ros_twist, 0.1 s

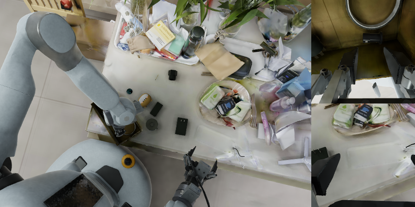R 412 -216 140, 79 12 -59, 16 -99 2, 98. L 219 127 57, -29 1 -96, -33 -94 9, 40. Camera 324 -27 1220, 9 9 -99, 69 -73 -1

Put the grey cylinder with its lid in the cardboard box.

right_twist: {linear: {x: 0.000, y: 0.000, z: 0.000}, angular: {x: 0.00, y: 0.00, z: 0.00}}
right_gripper: {position: 0.098}
left_twist: {linear: {x: 0.149, y: -0.091, z: 0.214}, angular: {x: -0.19, y: -0.44, z: -0.31}}
left_gripper: {position: 0.040}
